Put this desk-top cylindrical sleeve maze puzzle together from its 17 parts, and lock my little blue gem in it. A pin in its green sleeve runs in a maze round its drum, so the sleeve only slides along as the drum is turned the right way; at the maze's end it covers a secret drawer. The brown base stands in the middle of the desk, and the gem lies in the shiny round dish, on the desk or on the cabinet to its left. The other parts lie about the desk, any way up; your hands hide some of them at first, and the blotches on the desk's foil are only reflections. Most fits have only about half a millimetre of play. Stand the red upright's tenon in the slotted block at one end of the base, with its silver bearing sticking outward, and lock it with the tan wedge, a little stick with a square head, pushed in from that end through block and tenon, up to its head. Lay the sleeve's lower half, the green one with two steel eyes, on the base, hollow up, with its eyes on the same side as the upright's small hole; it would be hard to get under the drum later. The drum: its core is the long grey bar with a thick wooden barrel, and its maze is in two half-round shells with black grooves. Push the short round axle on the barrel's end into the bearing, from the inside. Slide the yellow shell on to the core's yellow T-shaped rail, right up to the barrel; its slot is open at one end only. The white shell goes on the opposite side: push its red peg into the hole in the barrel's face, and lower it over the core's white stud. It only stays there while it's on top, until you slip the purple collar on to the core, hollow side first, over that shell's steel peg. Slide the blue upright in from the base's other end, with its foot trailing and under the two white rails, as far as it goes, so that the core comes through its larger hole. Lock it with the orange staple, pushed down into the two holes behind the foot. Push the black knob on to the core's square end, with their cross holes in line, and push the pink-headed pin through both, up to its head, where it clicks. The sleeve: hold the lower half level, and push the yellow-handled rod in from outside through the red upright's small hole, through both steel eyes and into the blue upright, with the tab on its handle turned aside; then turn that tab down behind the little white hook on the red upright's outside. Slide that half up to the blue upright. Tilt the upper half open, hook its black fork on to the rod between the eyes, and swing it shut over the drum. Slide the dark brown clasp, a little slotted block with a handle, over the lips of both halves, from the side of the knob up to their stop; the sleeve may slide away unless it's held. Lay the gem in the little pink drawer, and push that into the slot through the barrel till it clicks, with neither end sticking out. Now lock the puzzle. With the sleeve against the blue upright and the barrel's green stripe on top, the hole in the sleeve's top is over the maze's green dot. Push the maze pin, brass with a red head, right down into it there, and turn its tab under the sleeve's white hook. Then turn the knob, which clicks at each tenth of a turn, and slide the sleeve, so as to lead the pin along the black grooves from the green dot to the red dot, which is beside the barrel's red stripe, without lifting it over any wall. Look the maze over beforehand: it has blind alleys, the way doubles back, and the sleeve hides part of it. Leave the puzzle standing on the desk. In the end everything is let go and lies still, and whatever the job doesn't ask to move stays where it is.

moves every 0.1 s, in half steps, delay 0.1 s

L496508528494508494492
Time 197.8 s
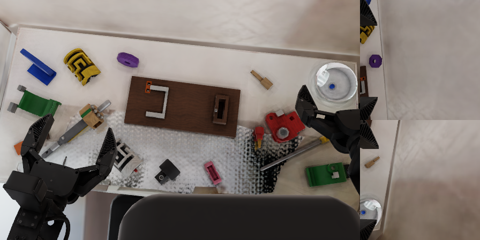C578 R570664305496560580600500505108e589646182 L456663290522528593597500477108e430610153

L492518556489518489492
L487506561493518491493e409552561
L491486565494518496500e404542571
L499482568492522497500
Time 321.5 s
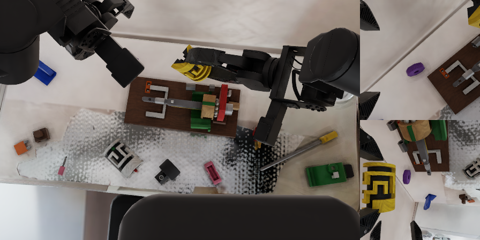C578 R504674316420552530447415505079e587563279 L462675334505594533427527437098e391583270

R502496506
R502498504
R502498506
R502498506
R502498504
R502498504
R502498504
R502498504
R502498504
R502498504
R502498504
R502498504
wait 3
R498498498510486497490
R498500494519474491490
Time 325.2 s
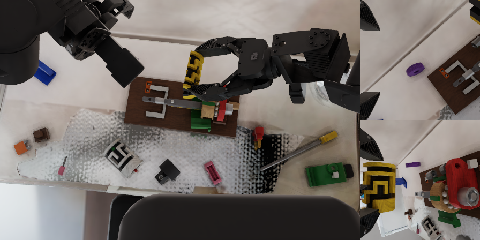C578 R503674310416553507483486402079e590567279 L462675334505594533427527437098e391583270

R498498498528478496490
R494500494528476496490
R496502494529476494490
R499504492529476494490e506502496
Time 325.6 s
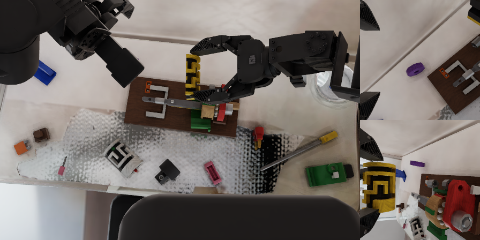C578 R503674309417555505500508400079e591568279 L462675334505594533427527437098e391583270

R499504492531476494490e512506495
R496502498530478496490
R494506494528476496490
R495506492528476496490
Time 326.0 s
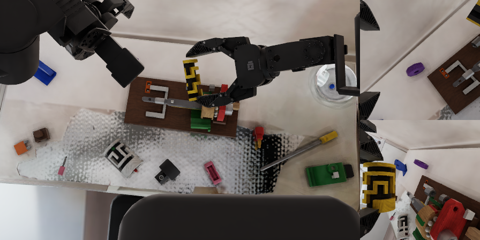C578 R503675307419558503518529406079e591568279 L462675334505594533427526437098e391583270

R495506492529476494490
R495506492529476494490e500498500
R494506494529476494490e502498498
R495504492528478496490
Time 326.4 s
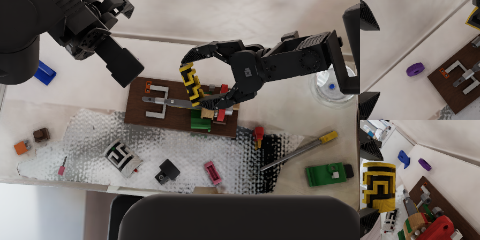C578 R502677306421561501535547419079e589567279 L462675334505594533427526437098e391583270

R495506488528476496490
R495506490528474496490
R495508490529474494490
R495508488529476494490
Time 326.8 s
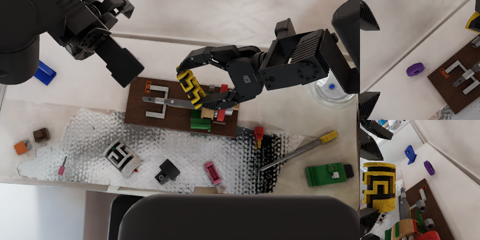C578 R502678305423563501549561439079e588565279 L462675334505594533427526437098e391583270

R493502489516486497490e500496498
R494500494e508502499
hold
R500502494
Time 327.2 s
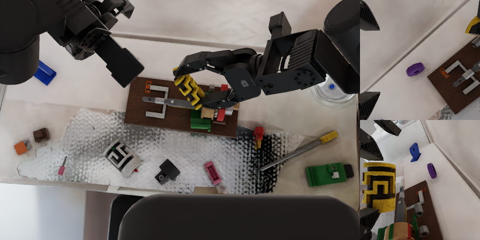C578 R501678304424565501555566449079e587564279 L462675334505594533427526437098e391583270

R500502496
R500502496
R498502496
R498502494
R498502494
R498502496
R500502496
R500502496
R498502496
R498502496
R500502496
R500502496
R498502496
R498502496
R500502496
R500502496
R498502496
R498502496
R500502496
R500502496
R498502496
R498502496 L509502493514506495473
R500502496 L515502485527514490473
R500502496 L519510467527516488478
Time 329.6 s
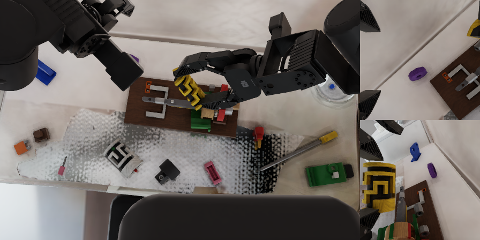C578 R501678304424565501555566449079e587564279 L463674334509591541426533442087e390584268

R498502496 L517508469527516488490
R498502496 L519508467527516490500
R500502496 L517510467527516490500
R500502496 L519512465527516488500
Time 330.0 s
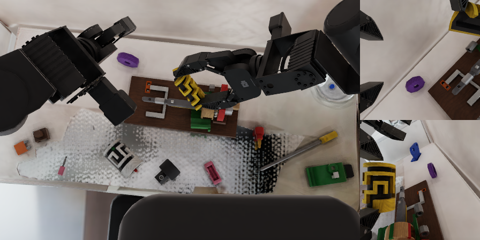C578 R501678304424565501555566449079e587564279 L467673330522578559423551461071e384588260

R498502496 L515514467527514488500
R498502496 L515514467527516490500
R500502496 L515514467527516490500
R500502496 L514514471525518490500
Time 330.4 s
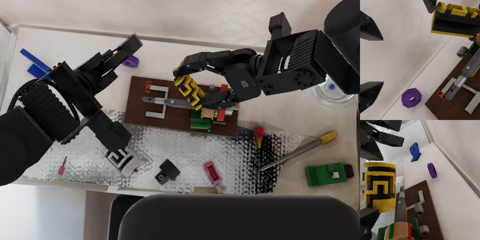C578 R501678304424565501555566449079e587564279 L472673326536560571425564484071e381593254

R498502496 L512516471523520490500
R498502496 L510514475521522490500
R500502496 L510514473519524489500
R500502496 L510510477519528491500
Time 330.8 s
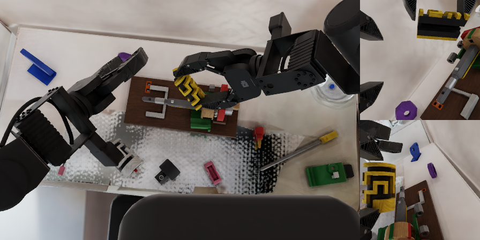C578 R501678304424565501555566449079e587564279 L476673321553543574431572508071e381596251

R498502496 L510510477517530491500
R498502496 L509508483515530491500
R500502496 L509510483513530493500
R500502496 L509508483513530493500
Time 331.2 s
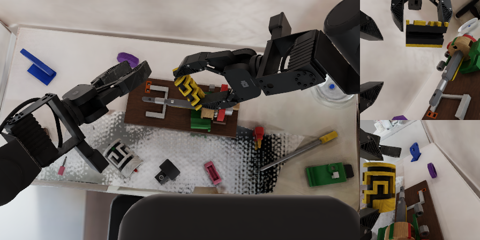C578 R501678304424565501555566449079e587564279 L480673316571529564441574531071e380597250

R498502496 L511506483515532491500
R498502496 L511506483515532491500
R500502496 L511508483515532493500
R500502496 L513504483515532491500
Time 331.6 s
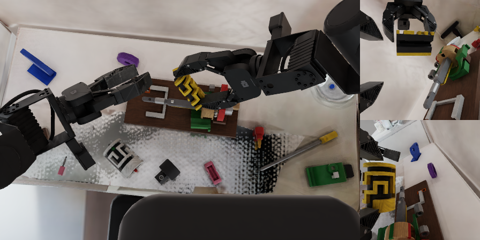C578 R501678304424565501555566449079e587564279 L482674312586518548456573551071e382598253

R498502496 L513504483515532491500
R498502496 L507508493508518497500e518504530
R500502496 L506506494506516496500e518504528
R500502496 L509502487508522495500
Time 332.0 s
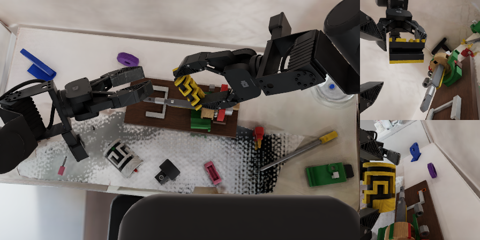C578 R501678304424565501555566449079e587564279 L485674309594510533470571564071e385599259

R498502496 L507504491508520495500
R498502496 L507504489508518495500
R500502496 L509504489508520495500
R500502496 L511504489510522495500
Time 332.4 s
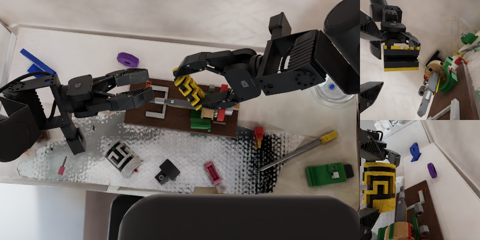C578 R501678304424565501555566449079e587564279 L487674306598504519484567572071e389601264

R498502496 L506504494506512496500
R498502496 L502504500
R500502496
R500502496
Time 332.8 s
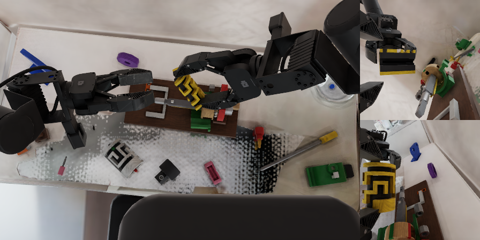C578 R501678304424565501555566449079e587564279 L488674305599501512490565575071e391603266

R498502496
R498502496
R500502496
R500502496
R498502496
R498502496
R500502496
R500502496
R498502496
R498502496
R500502496
R500502496
R498502496
R498502496
R500502496
R500502496
R498502496
R498502496
R500502496
R500502496
R498502496
R498502496
R500502496 L522500504
R500502496 L540498507500500502500
R498502496 L544496506498498502500
R498502496 L528496502
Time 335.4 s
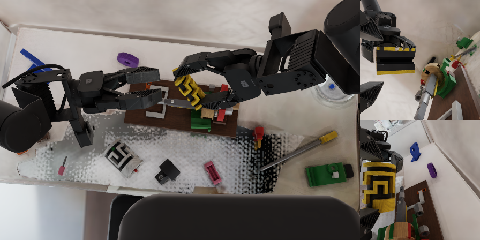C578 R501678304424565501555566449079e587564279 L492674306599502513489565575071e393604268

R500502496 L522498502
R500502496 L522500504
R498502496 L522500502
R498502496 L512500501
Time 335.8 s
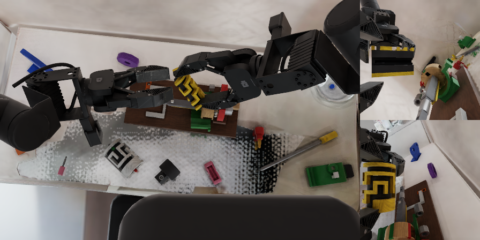C578 R501678304424565501555566449079e587564279 L497674307599502513489565575071e395604270

R500502496 L510500501
R500502496 L512500501
R498502496 L516500501
R498502496 L516500501
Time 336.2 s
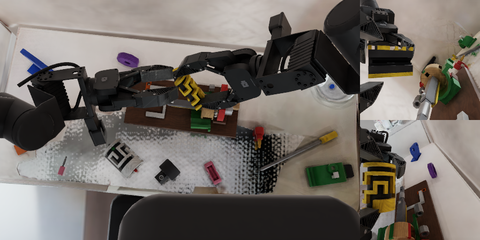C578 R501678304424565501555566449079e587564279 L499674307599502513489565575071e396605271

R500502496 L512500501
R500502496 L506500500
R498502496
R498502496 L502500500500500502460
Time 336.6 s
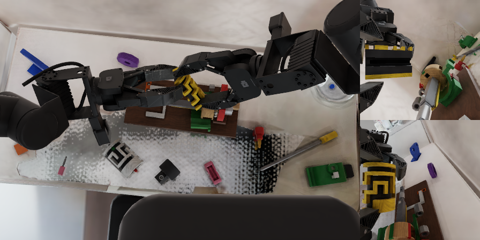C578 R501678304424565501555566449079e587564279 L501674308599502513489565575071e397605272

R500502496 L502500500500500502460
R500502496 L500498498500500500460
R498502496 L500498498500500500460
R498502496 L500498498500500500460
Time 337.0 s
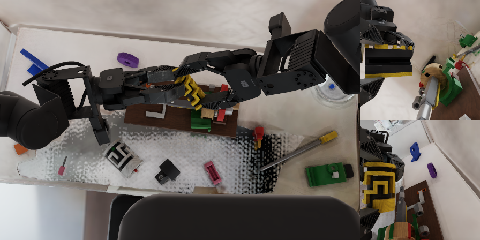C578 R501678304424565501555566449079e587564279 L501674308599503513488566575055e397605272

R500502496 L500498498500502500460
R500502496
R500502496
R500502496
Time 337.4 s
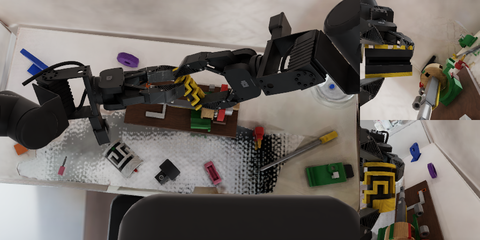C578 R501678304424565501555566449079e587564279 L501674308599503513488566575055e397605272

R500502496
R500502496
R500502496
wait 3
R500502498500500500514
R500502500500500500513
R500502500500500500512
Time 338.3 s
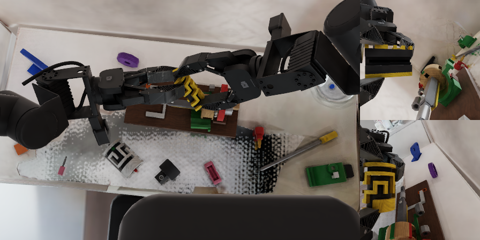C578 R501678303424565501555566449083e587564279 L501674307599503512489566575055e397605272

R500498502500500500505
R500498504
R498498504
R498498504
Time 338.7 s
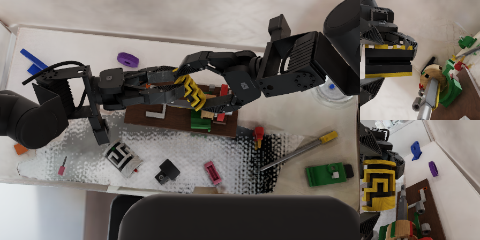C578 R502679303424565501556566449092e587564279 L501674308599503512489566575055e397604272

R498498504
R498498504
R498498504
R498498504
R498498504
R500498504
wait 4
R520480500
R540462499
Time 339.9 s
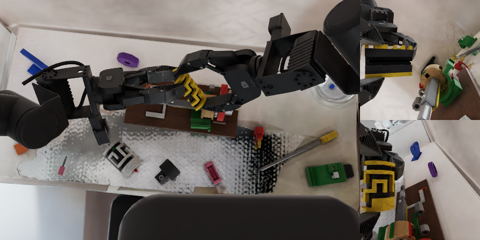C578 R502678303424565500556566449092e588563279 L501674308599503512489566575055e397604272

R556454504
R556454504
R534472503
R512490503
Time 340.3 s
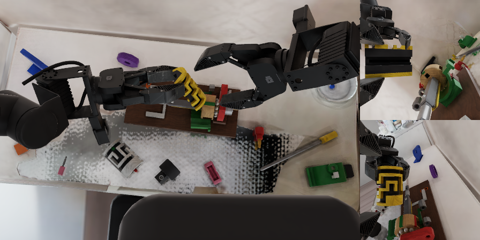C578 R511670304424565501555566449092e594558274 L501674308599503512489566575055e397604272

hold
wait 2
L492506499487494507490
L484510501473488514490
L478508500469486516490
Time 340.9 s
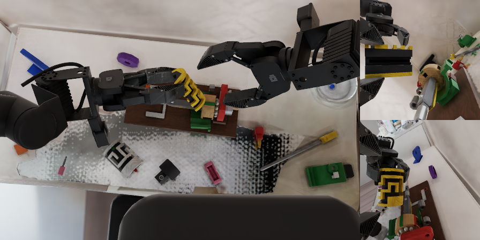C578 R512670304424565501555566449092e594557274 L501675308599507515484570570055e395603271

L480504502469486516490
L480506502469488516490
L480504502469488516490
L480504502468486518490
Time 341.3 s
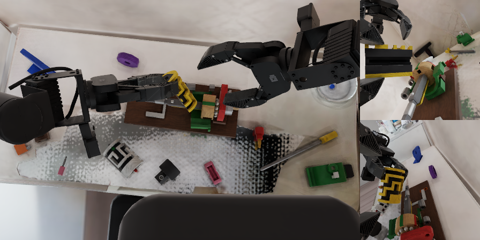C578 R512670304424565501555566449092e594557274 L496679308594526521467582546055e390594267

L480502502469488516490
L480502502471488516490
L480504504471486516490
L480504500469486516490
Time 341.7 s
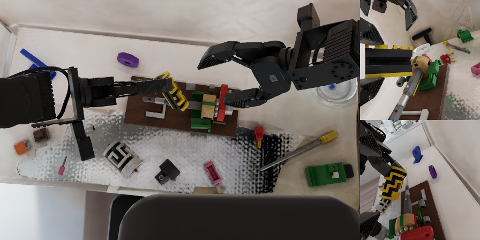C578 R512670304424565501555566449092e594557274 L492680308589540523455585525055e387589265

L480504502469488516490
L480502502471488516490
L480504504471488516490
L480504502469488516490e507472511
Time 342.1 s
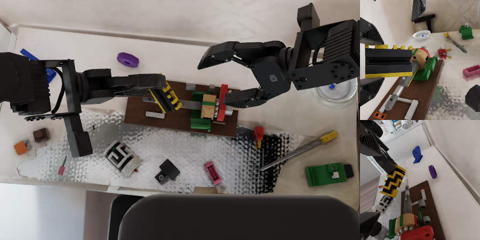C578 R512670304424565501555566449092e594557274 L488682308581556519443582500055e386584264

L480506504468488518490
L478506504470488518490
L478506504471486516490
L476506504471484516490
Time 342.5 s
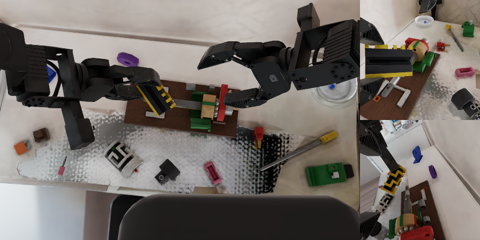C578 R512670304424565501555566449092e594557274 L484684307572569512435572476055e388580266

L476506504469484516490
L474504504471480512490
L473504506473478510490
L470504504473474508490
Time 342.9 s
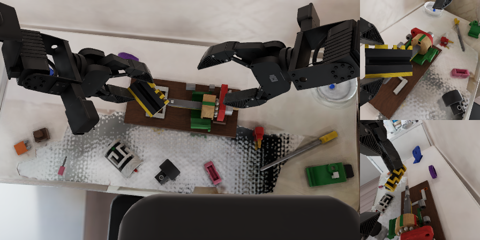C578 R512670304424565501555566449092e594557274 L479685307564577504434557452055e389578267

L469502506473474508490
L470500504475472506490
L469498506478470504490
L470500500476470504490
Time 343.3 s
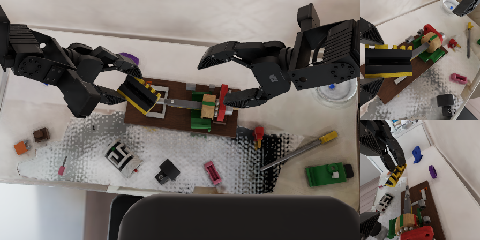C578 R512670304424565501555566449092e594557274 L472686308559581501445541428055e388577265

L470500502475470506490
L470506502475470506490
L472510502478472504490
L470522500476472504490
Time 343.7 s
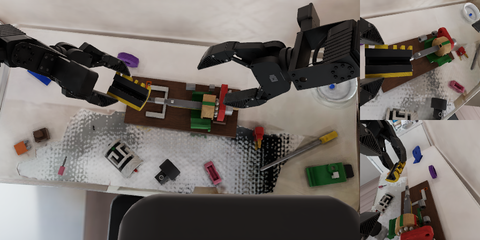C578 R512670304424565501555566449092e594557274 L467687307556583499458527413055e386577263

L468530501475470506490
L468542501475470506490
L470546500475470506490
L480530500486482505490
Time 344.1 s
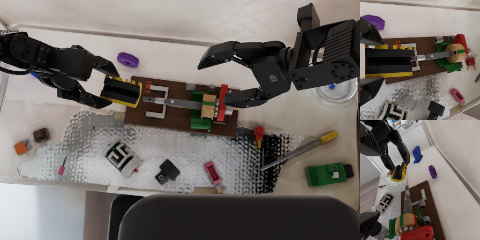C578 R512670304424565501555566449092e594557274 L461693307554584496478509403055e386579264

L490528499492492501490
L496530502494492500490
L494534500494492502490
L498520500496496502490e511502515
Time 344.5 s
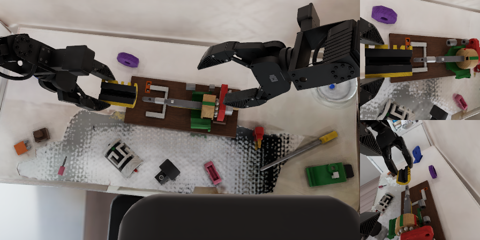C578 R512670304424565501555566449092e594557274 L459699307553585494486502401055e388581266

L500516502
L500518502
L500518500
L502516500
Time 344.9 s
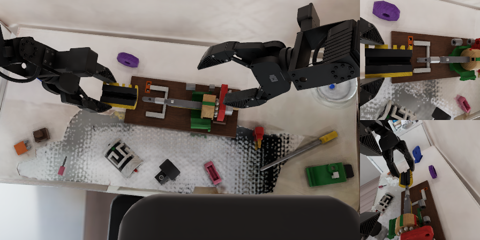C578 R512670304424565501555566449092e594557274 L459703307552585493487500401055e390583269

L502514502
L502516502
L502512502
L502506502
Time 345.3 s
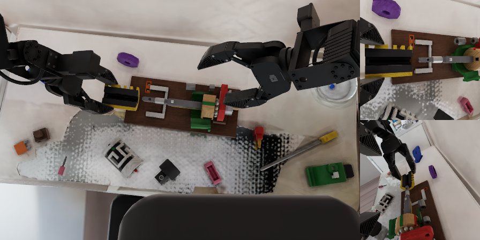C578 R512670304424565501555566449092e594557274 L459706307552585493487500401055e391584270

hold
hold
hold
hold
hold
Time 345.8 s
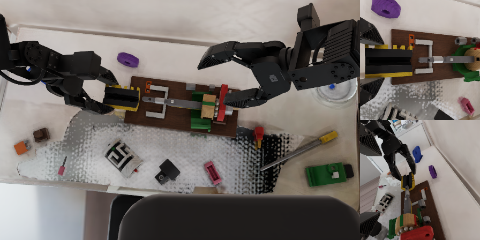C578 R512670304424565501555566449092e594557274 L459706307553585493487500401055e392584271

L518500501
L538498503502498500490
L532496499
L528498496
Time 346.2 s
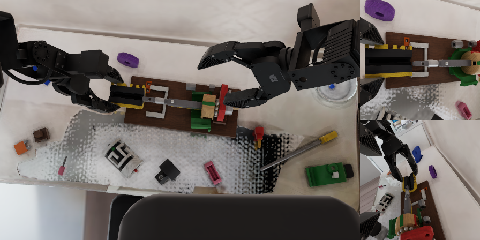C578 R512670304424565501555566449092e594557274 L464706308553585495488501401055e393584272

L528500498
L533498495
L518498495
L514498495
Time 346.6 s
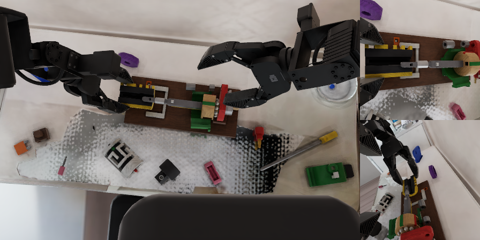C578 R512670304424565501555566449092e594557274 L469706308553585495488502401055e395584275

L514500497
L518500495
L518498495
L516498495
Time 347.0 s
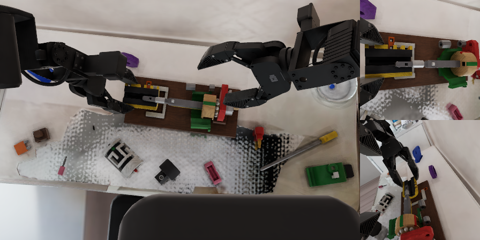C578 R512670304424565501555566449092e594557274 L471706307552585495488502401055e396584276

L514500497
L512500497
L506500496
hold
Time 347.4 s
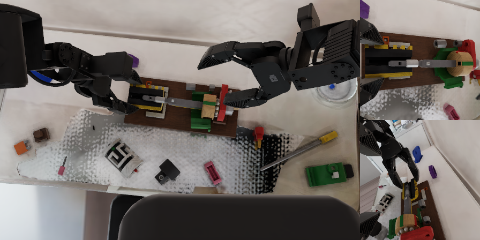C578 R512670304424565501555566449092e594557274 L474706307553585495488502401055e398584277

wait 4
L504498496494502500490
L511494493488504499490
L518494497492502499490
L520496500
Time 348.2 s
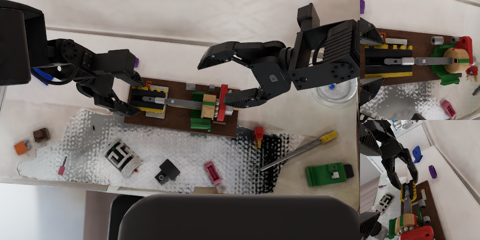C578 R512670304424565501555566449092e594557274 L475705305553584490486497401055e399584278

L514500499
L512498499
L512498499
L514498499
